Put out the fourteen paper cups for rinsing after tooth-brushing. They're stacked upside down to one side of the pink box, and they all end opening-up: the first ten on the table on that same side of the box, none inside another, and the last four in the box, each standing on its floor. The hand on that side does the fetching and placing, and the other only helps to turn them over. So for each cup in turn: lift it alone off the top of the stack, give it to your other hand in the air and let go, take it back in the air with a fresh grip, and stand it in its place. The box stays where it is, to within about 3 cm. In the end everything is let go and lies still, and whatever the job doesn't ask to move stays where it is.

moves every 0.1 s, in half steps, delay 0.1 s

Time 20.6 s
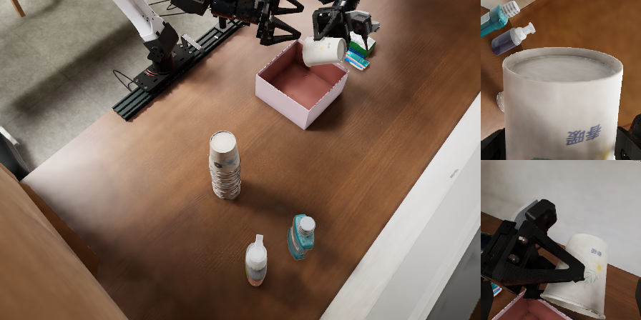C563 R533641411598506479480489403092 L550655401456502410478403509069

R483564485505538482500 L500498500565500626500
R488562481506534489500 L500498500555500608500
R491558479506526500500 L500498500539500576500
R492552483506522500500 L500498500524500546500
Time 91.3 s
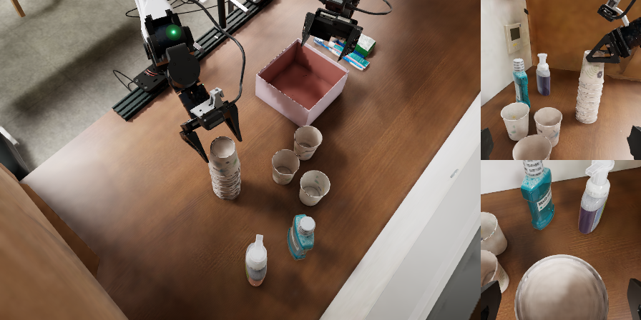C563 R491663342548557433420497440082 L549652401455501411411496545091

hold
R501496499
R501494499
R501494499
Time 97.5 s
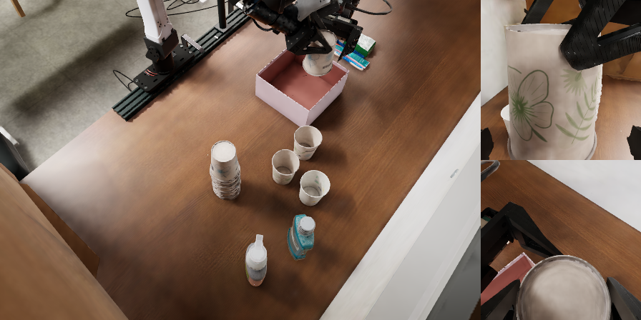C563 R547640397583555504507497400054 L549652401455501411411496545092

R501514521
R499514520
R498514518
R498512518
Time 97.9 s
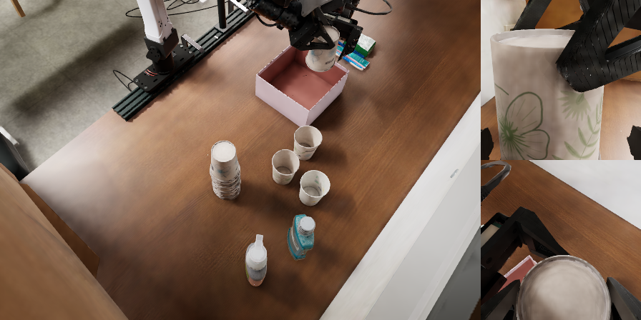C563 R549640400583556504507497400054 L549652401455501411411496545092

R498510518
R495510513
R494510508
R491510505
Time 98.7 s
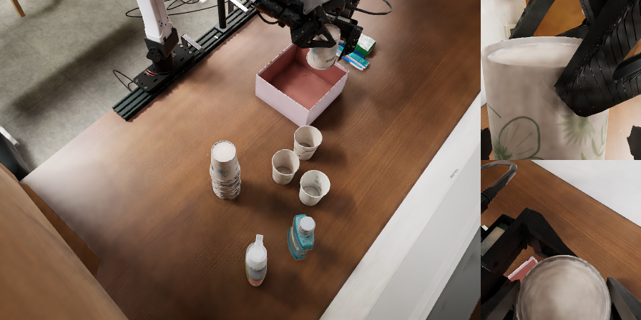C563 R550641402582557504506498400054 L549652401455501411411496545092

R496500504
R497498503
hold
hold
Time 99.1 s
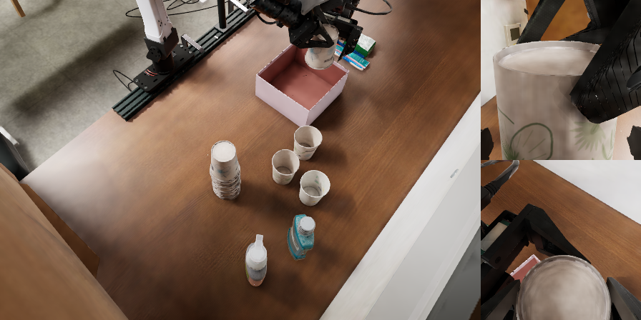C563 R549641402582556504506498400054 L549652401455501411411496545092

hold
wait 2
L500500500500500500495
L500500500500500500495
L500500500500500500490
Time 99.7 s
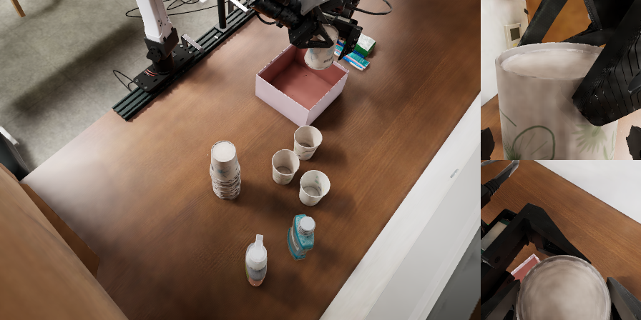C563 R549642402582557504506498400054 L549652401455501411411496545088

L500500500500500500490
L500500500500500500490
L499500501500500500490
L500500500500500500490
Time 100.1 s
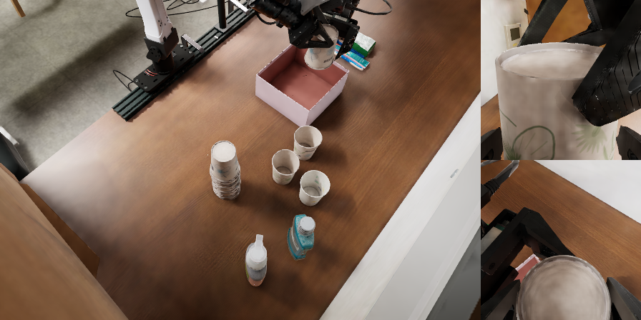C563 R549642402582557504506498400054 L549652401455501411411496545074

L500500500500500500490
L500500500500500500490
L499500501500500500490
L499500501500500500495
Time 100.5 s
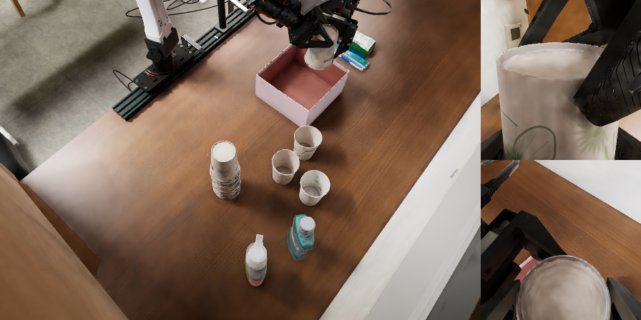C563 R549641402582556504506498400054 L549652401456501410410496544066

R500500500500500500539 L499500501500500500495
R500500500500500500539 L499500501500500500495
R475482499500500500520 L500500500500500500505
R451466497
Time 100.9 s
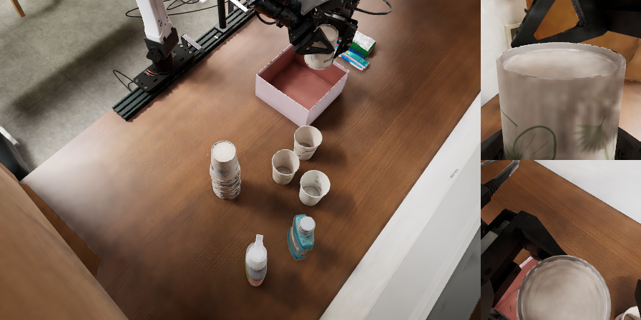C563 R549641402582557504506498400092 L549652401456501410410496544066

R448458500
R446458496496502493500
R445470500495506489500
R453494503495514483500 L500500500523500542500
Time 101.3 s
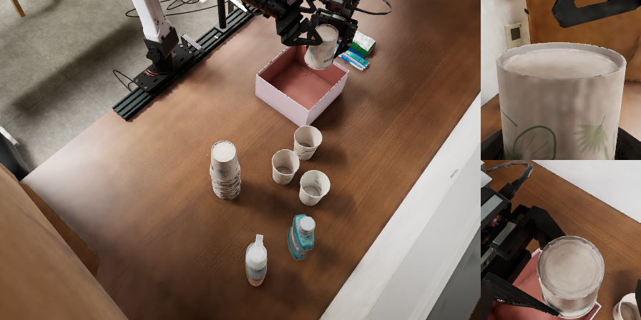C563 R539635404584555503504498400092 L549652401456501410410496544066

R469508505494522476500 L500500500543500583500
R479530504496532476500 L500500500559500618500
R482546504501536477500 L500500500569500633500
R482550501502540479500 L500500500573500643500
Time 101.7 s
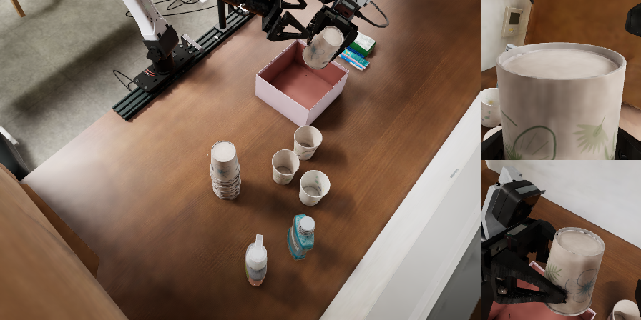C563 R535636407593536491494491401092 L550653401456501410423449537066

R482548495501542477500 L500500500575500646500
R482548492502544476500 L500500500575500649500
R480548491502546476500 L500500500575500649500
R482548487501546477500 L500500500577500651500
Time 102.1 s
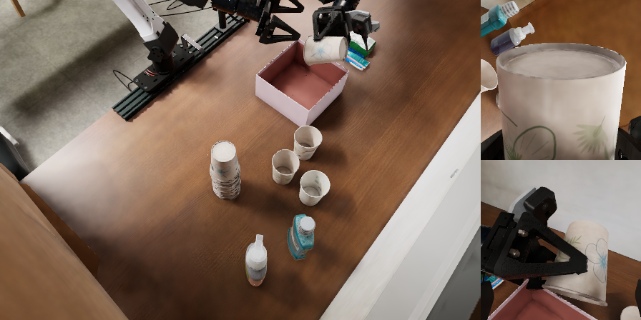C563 R533641411596520479480492402092 L550655401456502410469406513066

R482546484501548477500 L500500500577500651500
R501544469500542483500 L500500500555500608500
R519546459503536492500 L500500500535500566500
R521546461503528503500 L500500500518500533500
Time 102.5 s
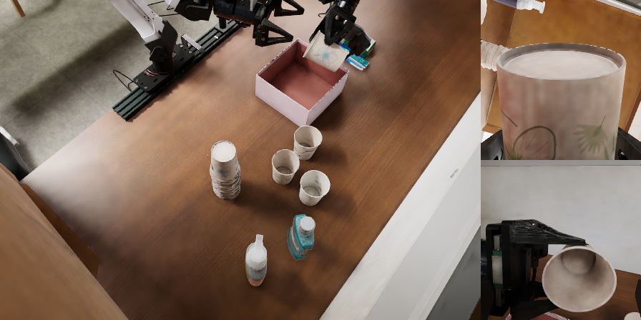C563 R533645412593501463463496407092 L549656401455502411532407482066

R521536469503518506500 L500498500508500517500
R521520472501512504500 L500500500505500509500
R525514474501510504500 L500500500503500506500
R525502477501508501500
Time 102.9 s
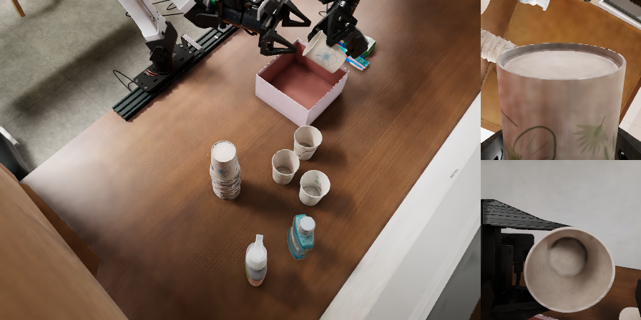C563 R537651410590505458458495409092 L549656401455502411541412477066

R523488475500508497500
R523482472499508496500
R525486474500506497500
R525488477
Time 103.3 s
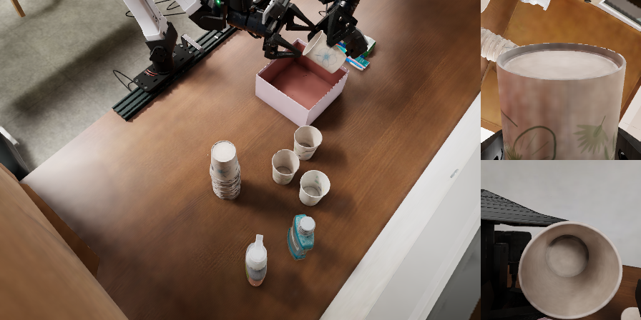C563 R539652408590505456457495410092 L549656401455502411542412477066

R522486479
R517484483
R513486485
R512486486
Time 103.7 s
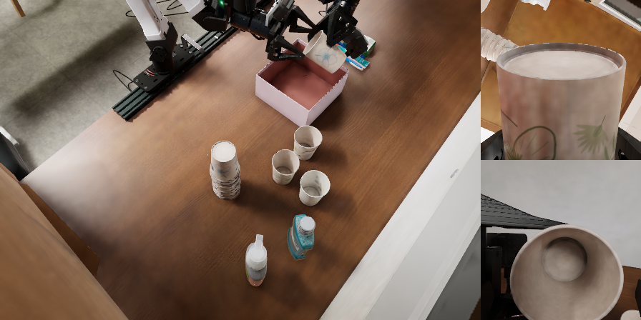C563 R540652407590505456456495410092 L549656401455502411542412477066

R512486486
R512486486
R507490490
R504496493
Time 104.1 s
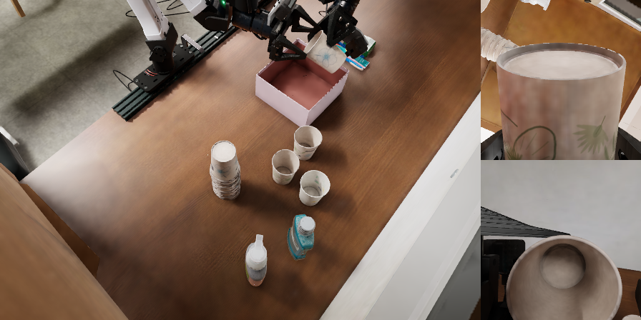C563 R542650406589504455455496411092 L549656401455502411542412477066

R502500496
hold
hold
hold
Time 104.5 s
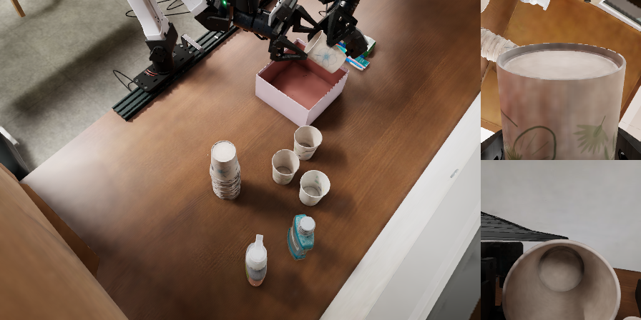C563 R542650405589504455455496411092 L549656401455502411542412477066

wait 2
R500500500500500500495
R500498500500500500495
R500500500500500500490
R500500500500500500490
R500500500500500500490
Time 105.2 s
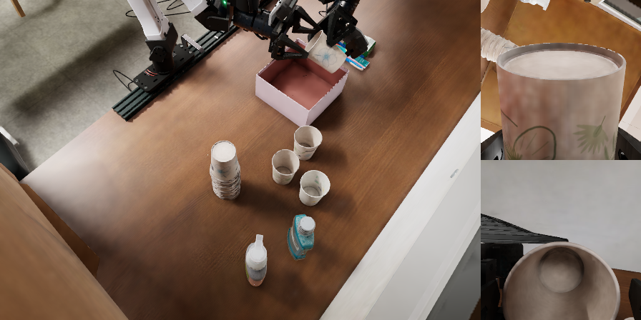C563 R542650405589504455455496411079 L549656401455502411542412477066

R500500500500500500490
R500500500500500500490
R499500499500502500490
R499500499500502500490
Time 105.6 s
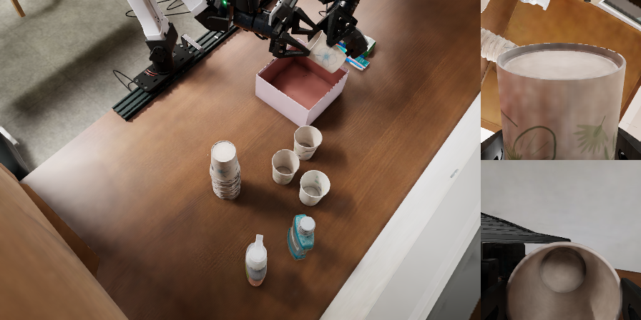C563 R542650406589504455456496410071 L549656401455502411542412477066

R499500499500502500495
R499500499500502500495 L500500500500500500526
R499500499500502500495 L500500500501500501526
R485500473500500500505 L500500500500500500515
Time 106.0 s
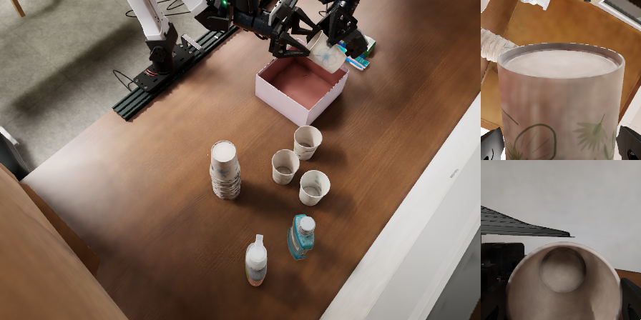C563 R542650405589503455455496411071 L549656401455502411542412477083

R473500448
R473500451
R470506460500492503500
R467514460501488504500
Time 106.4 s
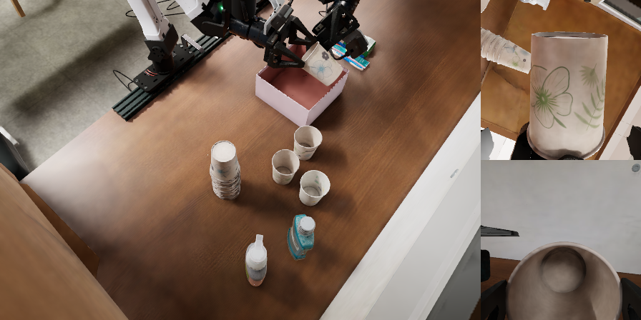C563 R538649394587503450450497413071 L549656401455502411542412477091

R472518471501488504500
R482528492509488519500
R488540508518488533500
R489528505519492534500
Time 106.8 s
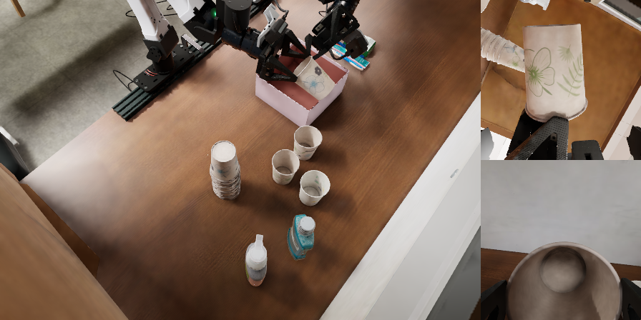C563 R533657388585520451451496413071 L549656401455502411542412477091

R494498500515496527500
R494498497516496526500
R493506496518498527500
R494512494518498530500 L500500500480500458500
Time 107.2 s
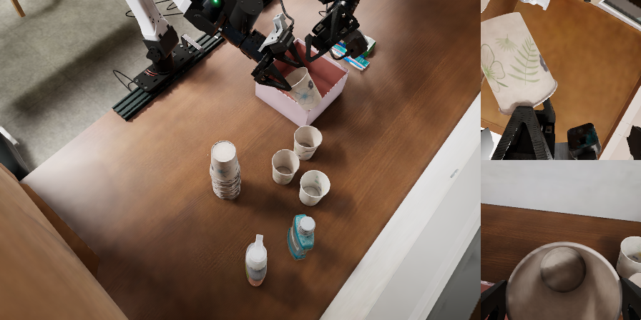C563 R532660387579540454451496413071 L549656401455502411542412477091

R499522496520498533500 L500500500460500417500
R497530494522498535500 L500500500442500384500
R497532494522500535500 L500498500433500368500
R497530494522500535500 L500498500430500360500
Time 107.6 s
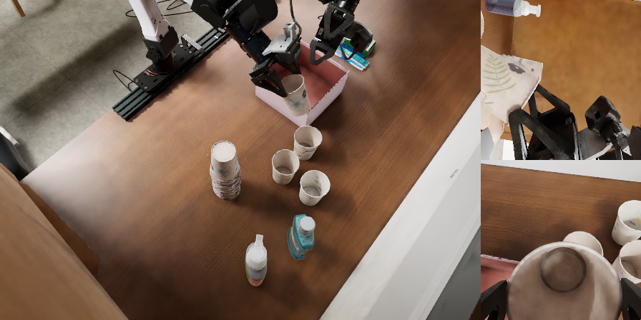C563 R529665386564565460451496413071 L550655401456502410498400499091

R499528493522500535500 L500500500426500355500
R497530491522500535500 L500498500426500352500
R499532493522502535500 L500500500426500352500
R499540493520502533500 L500498500425500351500
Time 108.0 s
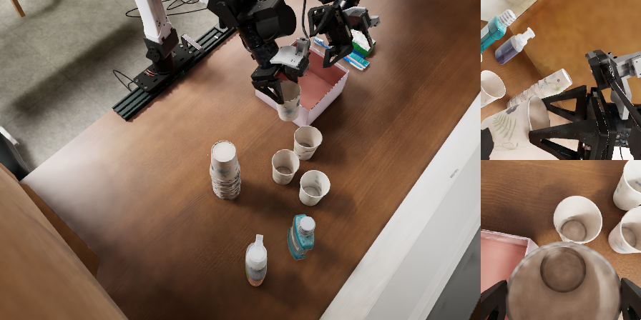C563 R528670384546583470450496413071 L550654401456502410435430531091

R499546493519502529500 L500498500425500351500
R496564493512500519500 L500498500445500392500
R496572496507500507500 L500500500468500434500
R494574500 L500500500484500468500
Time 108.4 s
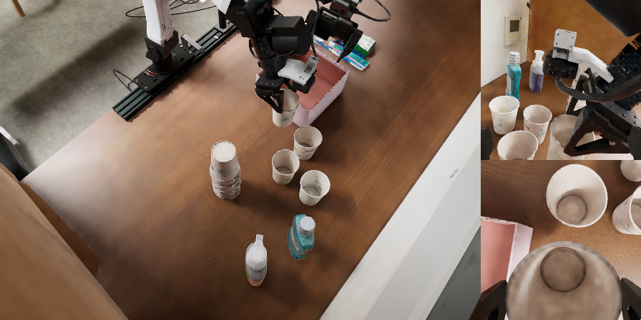C563 R530676383537589475450496414071 L550653401456501410411484544091

R483568511507498507500 L500498500492500483500
R483568514507498510500 L500500500496500493500
R486560511507498507500
R486562511507498507500
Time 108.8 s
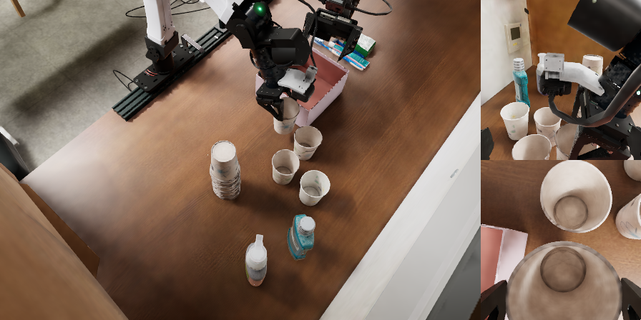C563 R530683382538589474449496414071 L549653401456501410410496544091

R483560514507498507500
R483554514507498507500
R483548514507496507500
R484546512507496507500
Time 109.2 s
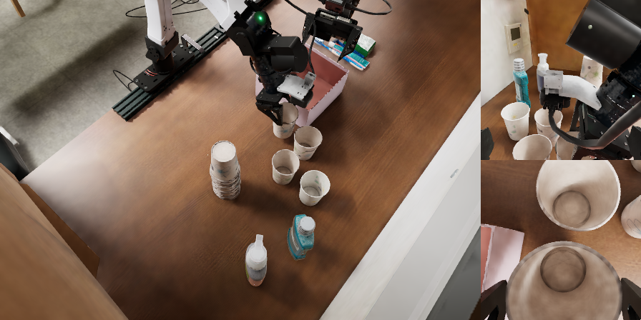C563 R530688382537589474449496414071 L549652401456501410410496544091

R484546512507496507500
R484548512507496507500
R484542515507496507500
R484536515507496507500
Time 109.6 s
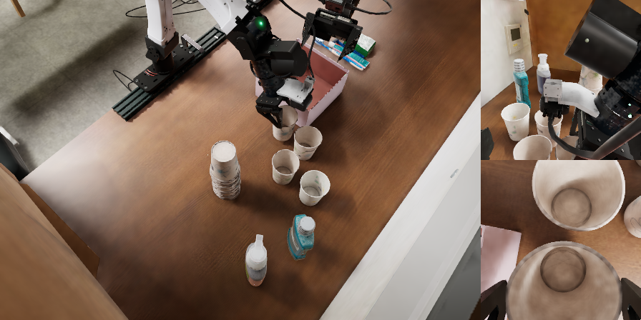C563 R530691381537589474449496414071 L549652401456501410410496544091

R484530515506496506500
R485528514506496506500
R485528514506496506500
R485528514506496506500
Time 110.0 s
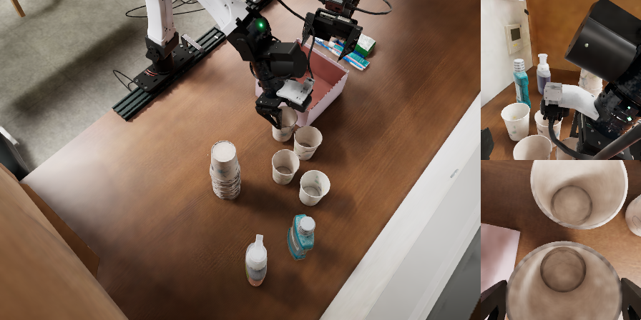C563 R530692382536590474449496414071 L549652401456501410410496544091

R488522511504496504500
R493514507
R498506504
hold
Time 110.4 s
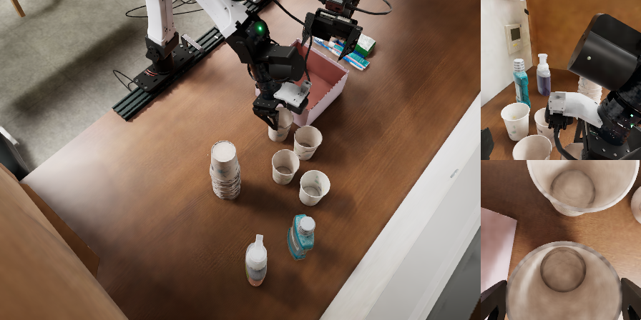C563 R528694383534591476450496414071 L549652401456501410410496544091

hold
hold
hold
hold
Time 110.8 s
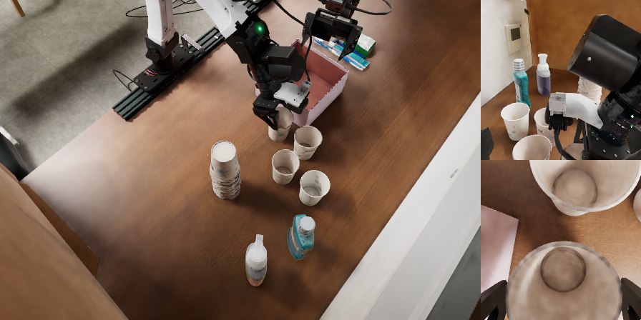C563 R528695383535591477450497413071 L549652401456501410410496544091

R500500500500502500516
R500500500500502500516
R503470497496500493509
R507440496492500486500
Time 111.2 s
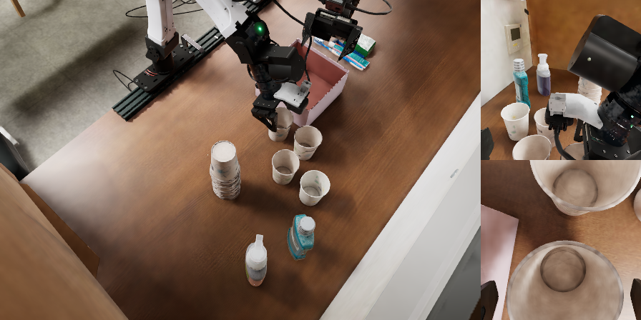C563 R528695383535591477450497413086 L549652401456501410410496544091

R509412495488500478500
R509386495482500473500
R489378491485504476500
R466382488488508481500
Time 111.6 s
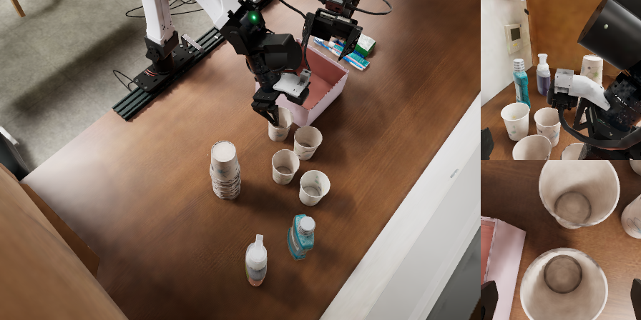C563 R528685383542586472450496413086 L549652401456501410410496544091

R444402482488512484500
R438412476485514481500
R428430480485514484500
R424444481488514487500
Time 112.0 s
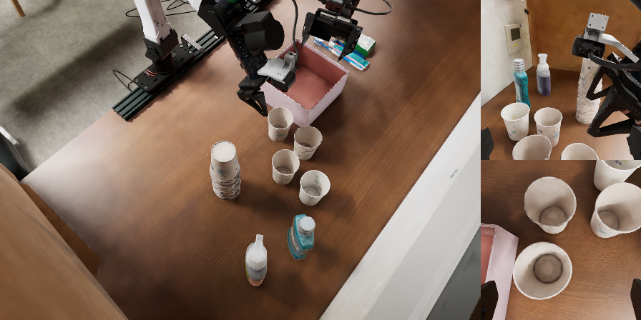C563 R518671379547580463443496418086 L549652401456501410410496544091

R423448480488512487500
R426448480488512487500
R429452474488512487500
R430456470488512487500
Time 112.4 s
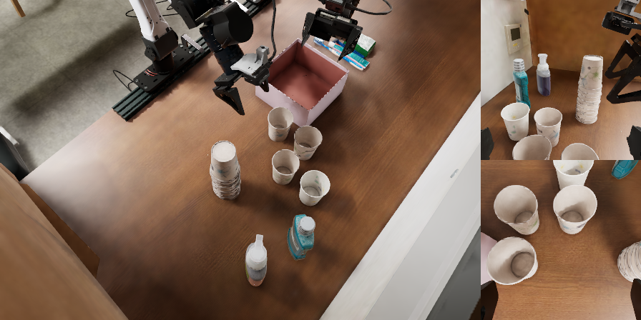C563 R507665375548575454436495424086 L549652401456501410410496544091

R432460466488512487500
R440460457486512485500
R448460451485512484500
R453466454486510485500
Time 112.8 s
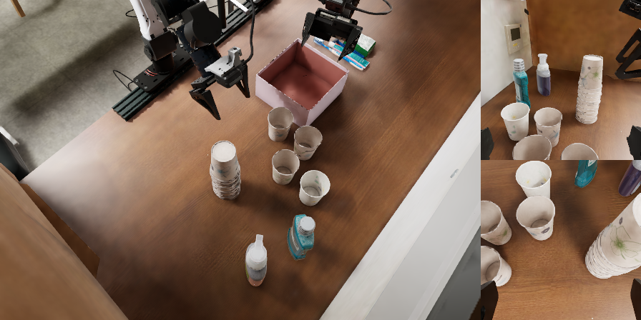C563 R493660365548568444426495432086 L549652401456501410410496544091

R468476472490506490500
R477476478490502490500
R482476478490502490500
R481476477492504491500
